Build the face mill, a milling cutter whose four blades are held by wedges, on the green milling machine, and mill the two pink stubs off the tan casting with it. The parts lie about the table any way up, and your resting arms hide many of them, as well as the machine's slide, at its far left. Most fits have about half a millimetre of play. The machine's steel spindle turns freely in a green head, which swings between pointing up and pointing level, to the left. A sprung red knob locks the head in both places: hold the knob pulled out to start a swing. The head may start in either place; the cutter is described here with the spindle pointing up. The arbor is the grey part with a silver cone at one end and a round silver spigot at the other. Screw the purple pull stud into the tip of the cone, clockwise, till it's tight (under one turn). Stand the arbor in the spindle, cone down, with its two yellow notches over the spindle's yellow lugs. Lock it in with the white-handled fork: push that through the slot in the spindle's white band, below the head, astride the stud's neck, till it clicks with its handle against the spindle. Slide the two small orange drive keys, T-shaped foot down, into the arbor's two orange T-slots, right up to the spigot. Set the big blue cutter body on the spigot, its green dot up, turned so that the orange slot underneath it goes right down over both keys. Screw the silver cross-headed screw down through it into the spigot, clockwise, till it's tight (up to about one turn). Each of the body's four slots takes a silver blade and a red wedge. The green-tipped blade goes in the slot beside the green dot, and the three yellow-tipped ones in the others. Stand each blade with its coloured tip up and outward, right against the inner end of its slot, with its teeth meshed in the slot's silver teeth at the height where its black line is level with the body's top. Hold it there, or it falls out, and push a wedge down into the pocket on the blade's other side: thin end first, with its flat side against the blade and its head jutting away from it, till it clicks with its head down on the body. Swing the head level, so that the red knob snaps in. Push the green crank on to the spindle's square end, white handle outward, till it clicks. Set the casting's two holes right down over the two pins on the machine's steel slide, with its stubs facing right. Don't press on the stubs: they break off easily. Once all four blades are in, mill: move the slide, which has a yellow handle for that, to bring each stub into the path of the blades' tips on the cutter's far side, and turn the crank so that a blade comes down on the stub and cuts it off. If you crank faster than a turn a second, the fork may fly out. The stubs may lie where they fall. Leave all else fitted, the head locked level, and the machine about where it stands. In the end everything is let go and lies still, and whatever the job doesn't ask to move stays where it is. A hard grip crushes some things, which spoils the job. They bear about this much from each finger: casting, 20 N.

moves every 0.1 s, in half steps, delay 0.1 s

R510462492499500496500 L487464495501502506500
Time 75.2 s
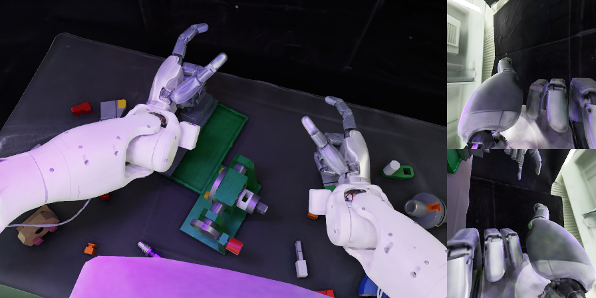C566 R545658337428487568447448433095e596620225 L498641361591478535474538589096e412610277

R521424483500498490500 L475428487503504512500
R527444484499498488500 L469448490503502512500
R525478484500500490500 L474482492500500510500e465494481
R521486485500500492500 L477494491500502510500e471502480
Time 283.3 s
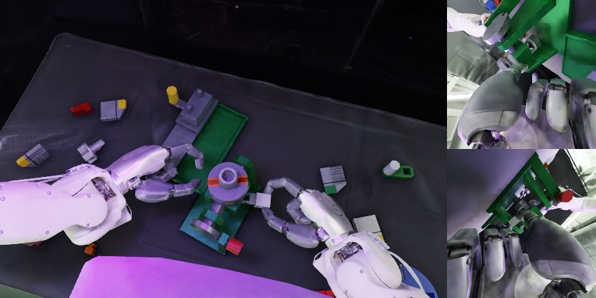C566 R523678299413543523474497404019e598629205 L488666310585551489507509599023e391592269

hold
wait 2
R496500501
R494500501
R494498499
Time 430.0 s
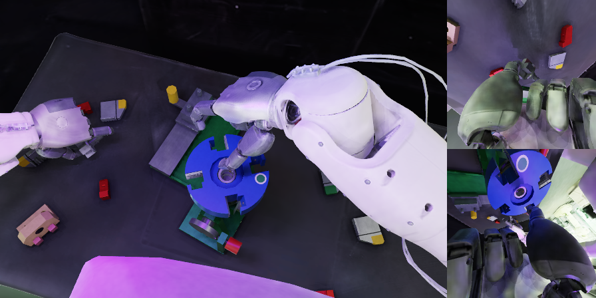C566 R500634312467593485545501411064e588603245 L429677333491596528575489565053e378588253

R500494500496506509500 L515474501504500489490
R502494500496506511500 L514478497502498489490
R502494498496506511500 L514478497502498489490
R502496498496506511500 L514476499502498489490
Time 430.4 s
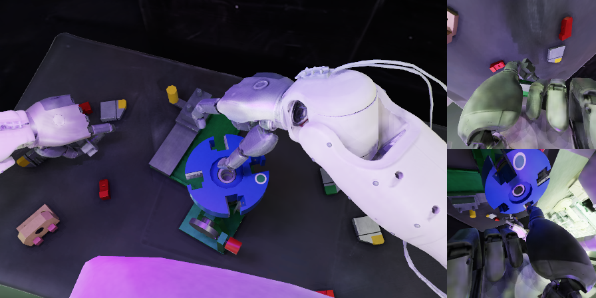C566 R500633312461590483541502409064e588605244 L432672333497596529574483565053e377586252

R502496500496506511500 L514476499501498487490
R502496500497504507500 L510484498502500491490
R500494500497504507500 L510486498502500491490
R500494500496506511500 L516480497502498489490
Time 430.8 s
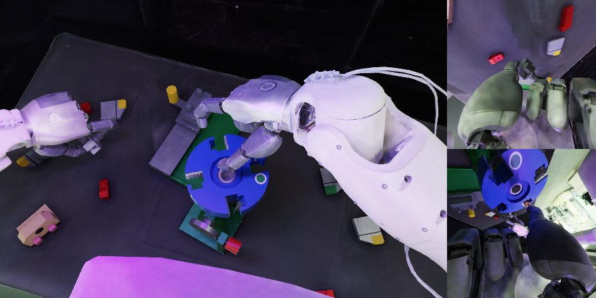C566 R500633312455588483539502408064e590606242 L434668332504595530572477565053e376586250

R502494500495508513500 L516478497501498487490
R502494500494508512500 L516478498501498487490
R502494500496506511500e510500490 L516478497501498487490
R502496500496506511500e508500492 L514482497502500489490
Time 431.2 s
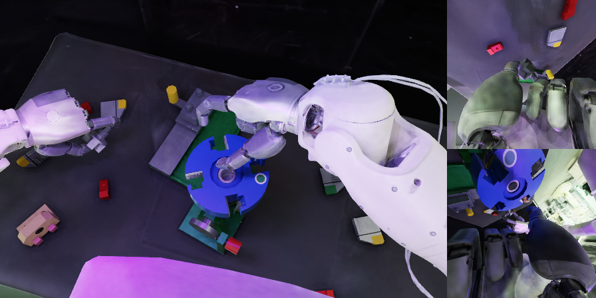C566 R500631312446582482533502406064e591609240 L438664331513594531569469566053e375585249

R502496500496506509500 L514482497502500489490
R502494498496506511500 L516480497501498487490
R502494500497508513500 L516478497501498487490
R502494500494508512500 L516478497501498487490
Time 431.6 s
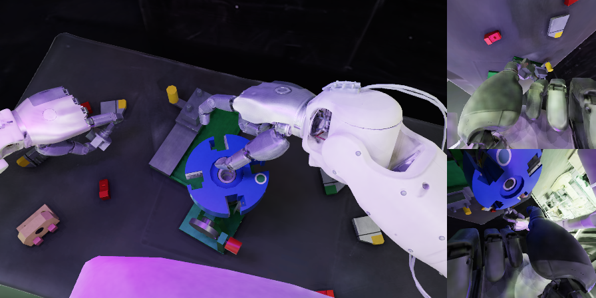C566 R500630311439577483529502404064e592610238 L441660330521592532565463566053e375585247

R502494500494506512500 L516480497503498487490
R502496500498504509500 L512484497502498489490
R502496500496506509500 L514484497500498490490
R502494500494508512500 L516480497501500487490
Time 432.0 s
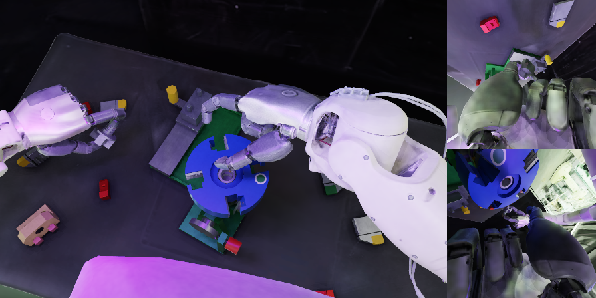C566 R501630311433572483525501403064e593612236 L444656329529590533561456566053e374584246

R502494500497506513500 L516478498503500487490
R502494500497506513500 L518478496501498487490
R502494498494508512500 L518478496501498487490
R502496500496506509500 L512484497502498489490
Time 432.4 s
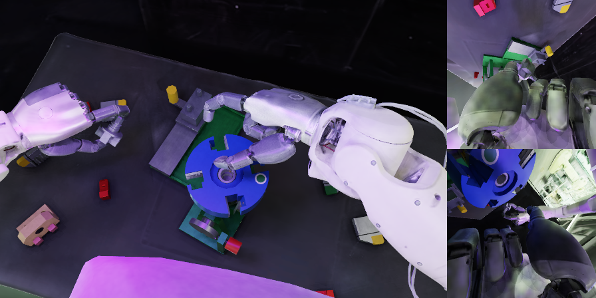C566 R501628311425565484520499402064e594614233 L448651328537586534556450566053e374584245

R502494500496504509500 L512484497502498489490
R502492498496506511500 L516480497501498487490
R502494500497508513500 L516480497501498487490
R502496500495508513500 L516480497501500487490
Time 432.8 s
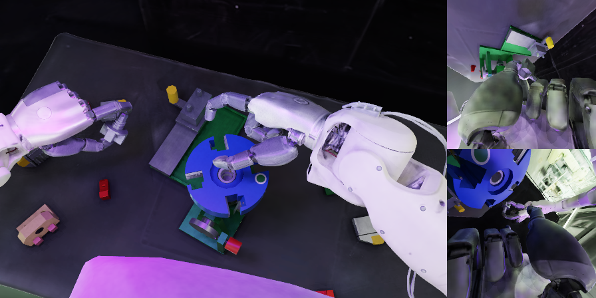C566 R501627310420558486516498401064e594616231 L451647328544582535551444566053e374584245

R502496500494506512500 L518478496501500487490
R502496500496506509500 L514482497502498489490
R502494500496506509500 L512484497502498489490
R502494500496506511500 L516480497501498487490
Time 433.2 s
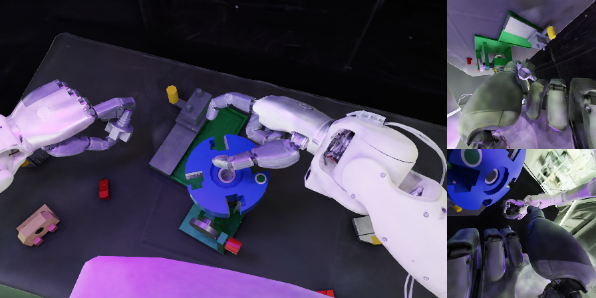C566 R501626310415551488512496401064e595618229 L454643327551578536546439565052e373584244

R502494500496508511500 L518480496501498487490
R502494500494508512500 L516480497501500487490
R502494500495506513500 L516478497501500487490
R502496500498504509500 L514484497500498490490
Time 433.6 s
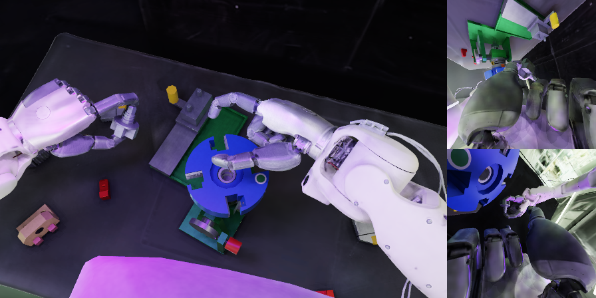C566 R501625310410543490507493400064e595620226 L458639326558572538539435565052e373584244

R502496500498506509500 L514484497502498489490
R502494500494508512500 L518480496501500487490
R503494497494506512500 L518480496501498487490
R504494499497506513500 L518480496501498487490
